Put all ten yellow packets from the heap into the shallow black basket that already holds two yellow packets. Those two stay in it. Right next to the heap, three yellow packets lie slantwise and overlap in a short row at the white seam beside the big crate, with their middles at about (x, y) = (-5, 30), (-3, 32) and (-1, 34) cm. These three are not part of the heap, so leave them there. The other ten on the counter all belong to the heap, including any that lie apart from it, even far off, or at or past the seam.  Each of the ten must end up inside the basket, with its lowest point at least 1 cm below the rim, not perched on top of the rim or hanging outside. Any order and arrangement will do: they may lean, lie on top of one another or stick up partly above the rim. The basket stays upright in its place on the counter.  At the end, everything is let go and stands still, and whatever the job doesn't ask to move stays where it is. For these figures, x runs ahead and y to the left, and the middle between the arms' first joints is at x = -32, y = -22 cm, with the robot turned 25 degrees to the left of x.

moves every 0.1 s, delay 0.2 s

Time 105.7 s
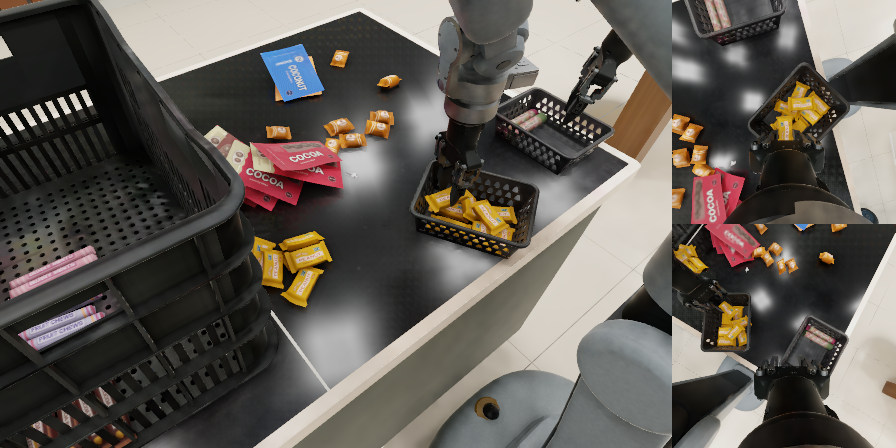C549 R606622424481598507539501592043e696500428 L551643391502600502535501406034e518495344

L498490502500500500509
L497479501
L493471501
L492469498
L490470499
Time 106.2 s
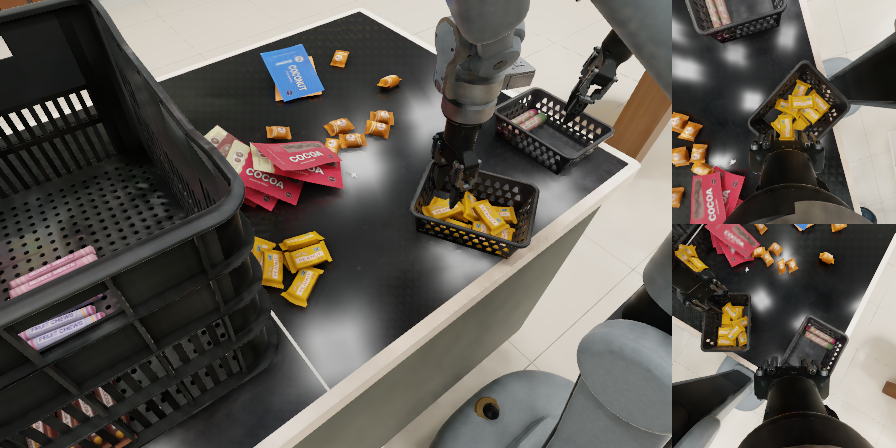C549 R606622424481598507539501592043e696500428 L550640391502600501536500407045e518494344

L489471498
L492483498
L497495500
hold
hold
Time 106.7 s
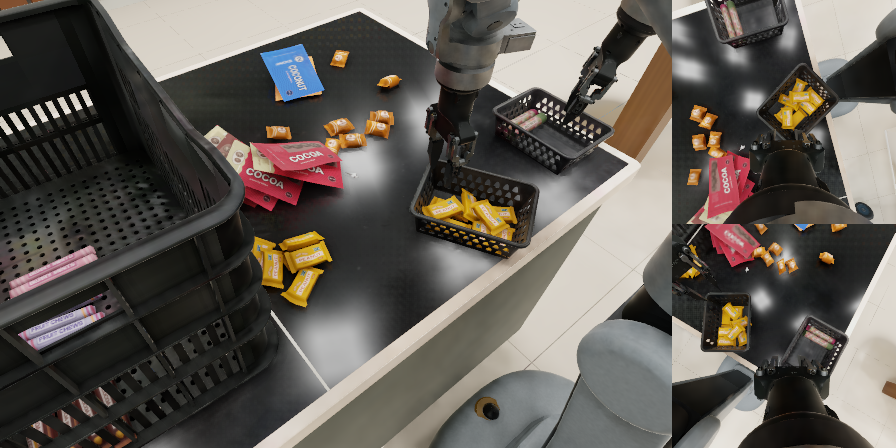C549 R606622424481598507539501592043e696500428 L545628391502600502536501407045e518486335

hold
L499501501e498502500
L493503507499501498500e494508501
L484505515498501496500e489516503
L471507521497501496500e485522505
L458509520495500497500e482529506
L445512514493500498500e481533506
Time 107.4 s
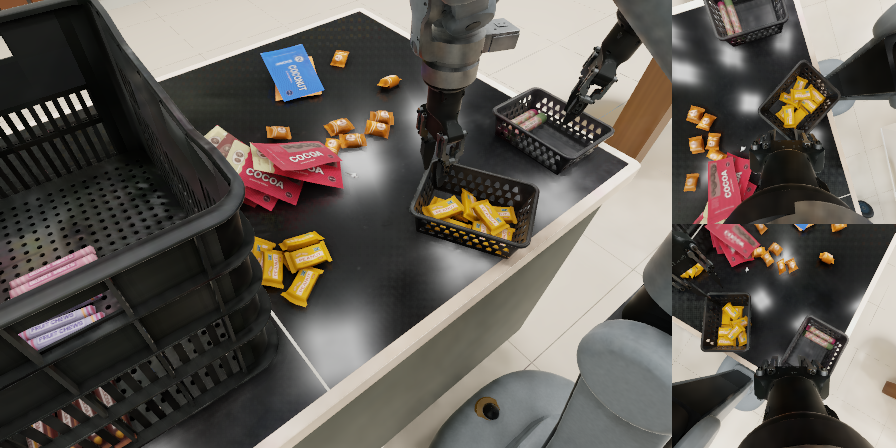C549 R606622424481598507539501592043e696500428 L541630393506600498533496406045e515490336

L434513505491499499500e481536505
L425514493489498501500e482537503
L422513482488498503500e483536501
L426510474487498503500e486533500
L436507471487497503500e489529500
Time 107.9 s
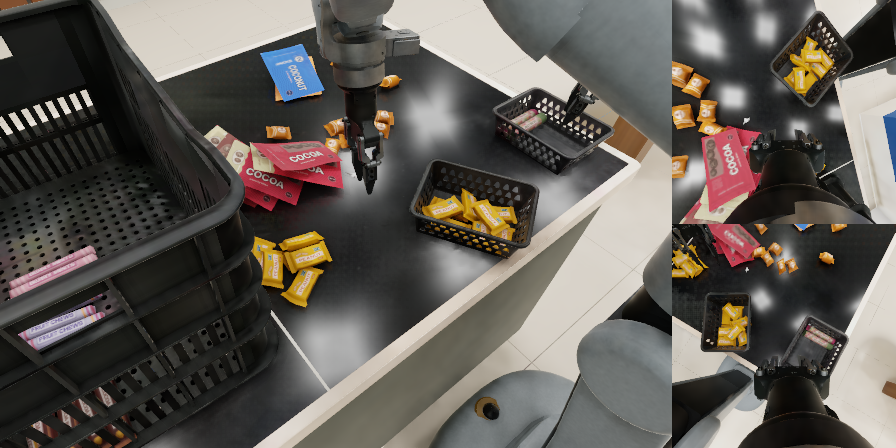C549 R606622424481598507539501592043e696500428 L506637390506597476531476408045e506508338

L450503475490497504500e492522499
L471501485495498502500e495512498
L490500496e498504499
L498500500
hold
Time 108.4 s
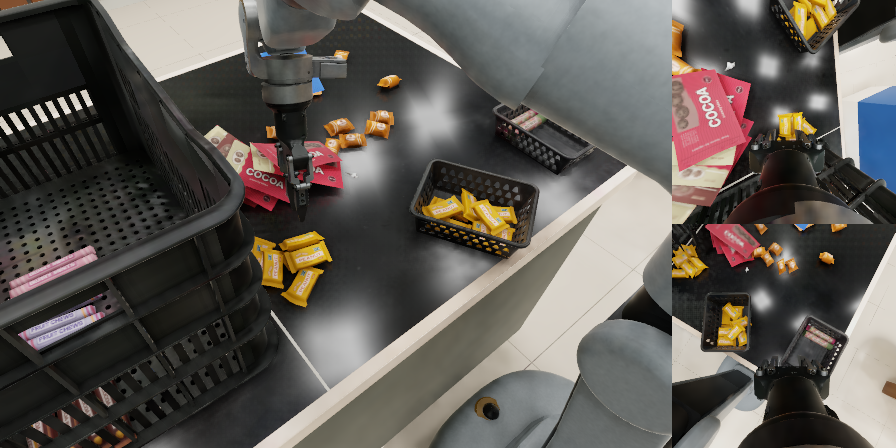C549 R606622424481598507539501592043e696500428 L486639379504592462535463414045e501519338

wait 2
L496511495
L492522489500501500500
L493525487499502500500
L497522489e503504506
L499516494e505499507
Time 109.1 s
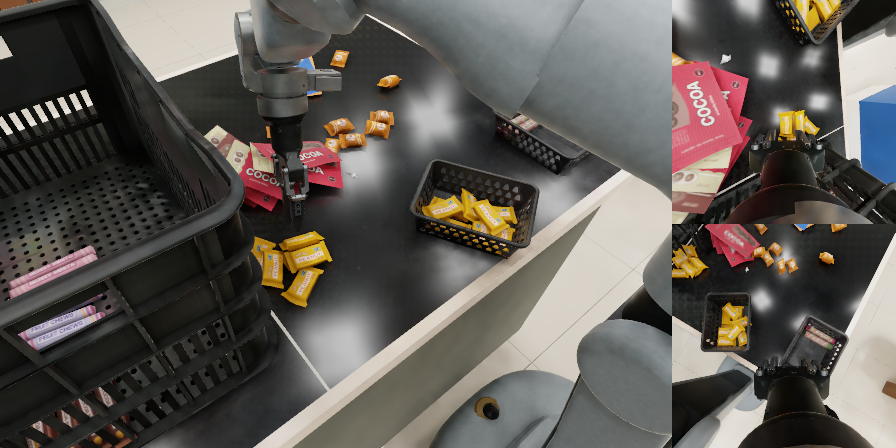C549 R606622424481598507539501592043e696500428 L484645376504592462534463414045e501521338

L498510495
L500505499500501501471
L501503499500501500471
L501500500500501500481
L501499501500500500488
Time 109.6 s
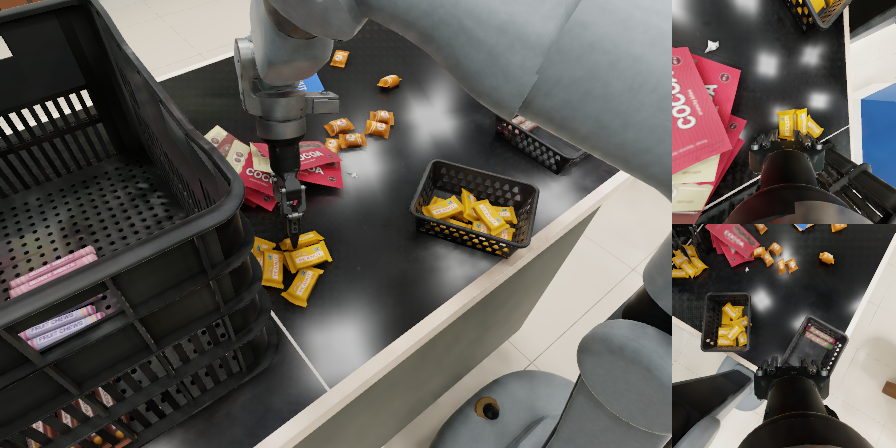C549 R606622424481598507539501592043e696500428 L483650374503592462533463413033e501522339

L502487504500500500488e507486504
L503475506500501500488e509477504
L503460509501501501490
L505453509500500501491
L504470506500500500491
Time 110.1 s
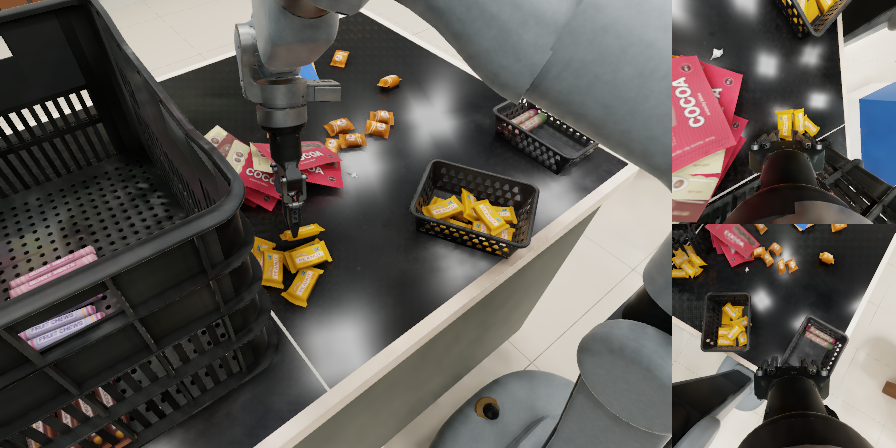C549 R606622424481598507539501592043e696500428 L484644375503592462533463413027e503518340

L503492503
L503501499
L502500500
hold
hold
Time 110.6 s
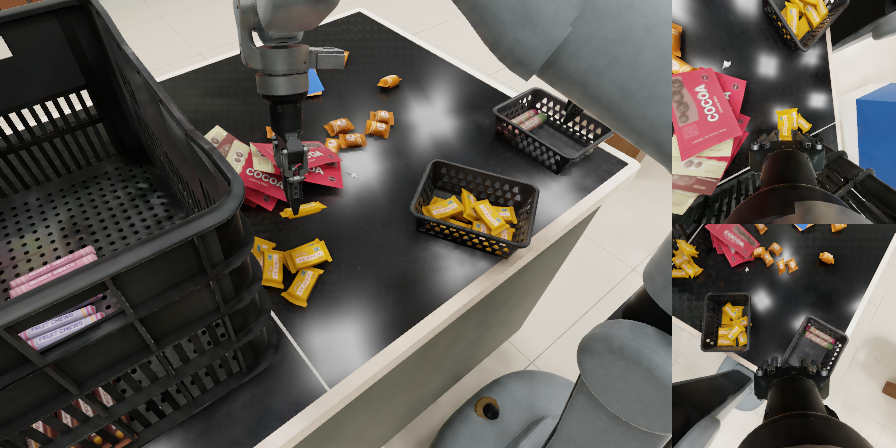C549 R606622424481598507539501592043e696500428 L485634377503592462533463413027e505510338

L515496502503500500490
L529492504507499500490
L525492504506500500490
L527494502504500500490e506482495
L532495504505499500490e507481496
L535493504505500501490
L525495502503500500490
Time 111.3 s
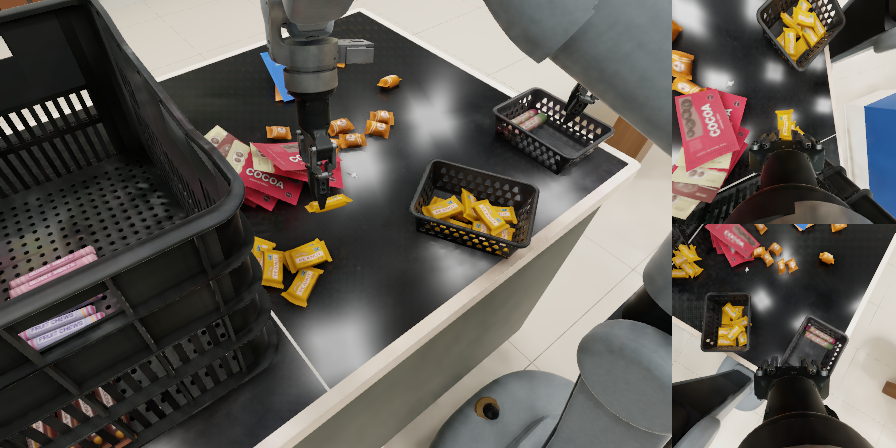C549 R606622424481598507539501592043e696500428 L497631379504595470535471411027e505503334

L527496502503500500490
L530497505505499501490
L538497505506500500490
L525498503504501500490
L525499502503500500490
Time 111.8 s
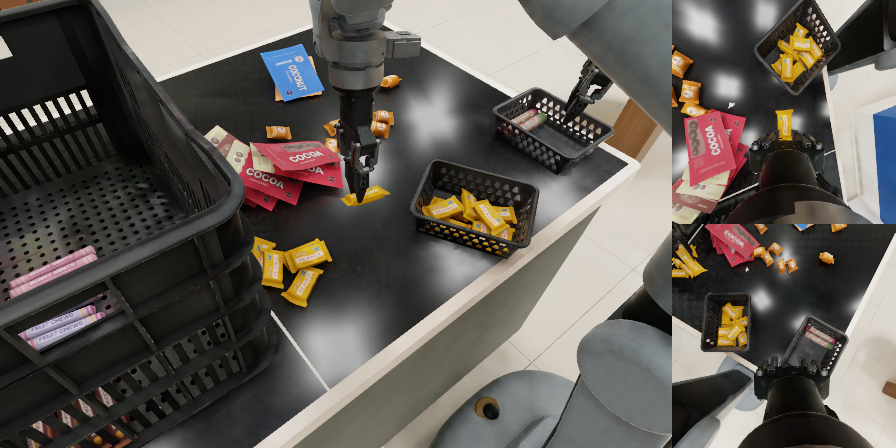C549 R606622424481598507539501592043e696500428 L512630381503598478537479409027e507497332

L531500505505499500490
L538501505506500500490
L525501503504500500490e510489504
L525503502504500500490e513489508
L527506505505500501490
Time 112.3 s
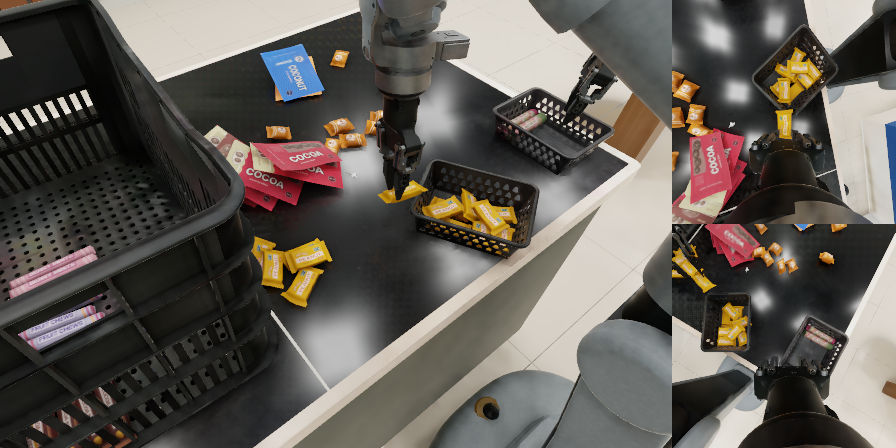C549 R606622424481598507539501592043e696500428 L529630383504599486538486408027e508495331

L534509502504500500490
L524506502503500500490
L522512501504500500490e511496512
L524520504507499501490e512499516
L518517499505500501490
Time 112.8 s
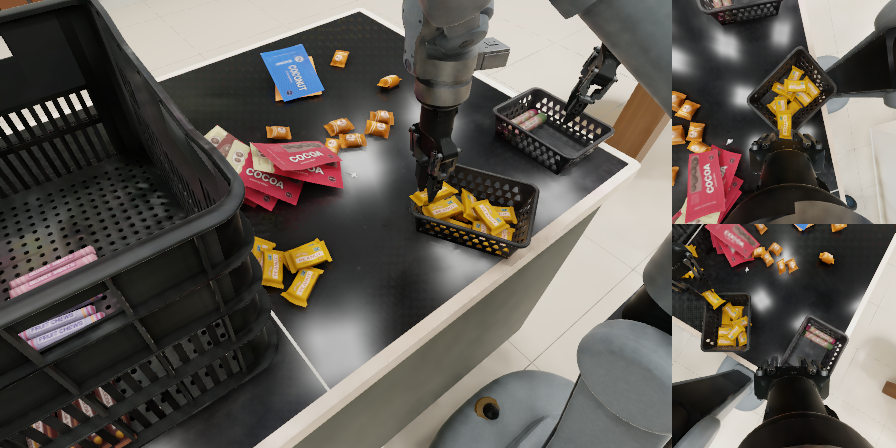C549 R606622424481598507539501592043e696500428 L541634386503600494539493408027e511494334

L511517497
L507520500502500500490e506507514
L504514500502500501520e509501512
L499505499500500501520
L497491499500500500515
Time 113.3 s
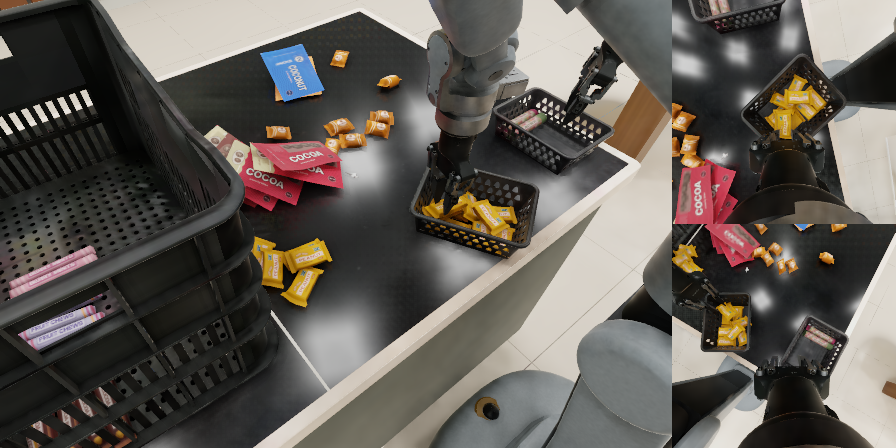C549 R606622424481598507539501592043e696500428 L548643386503600502540500408028e514495340

L494481499
L489474499e508475484
L486472496e509473482
L481472494
L481473493
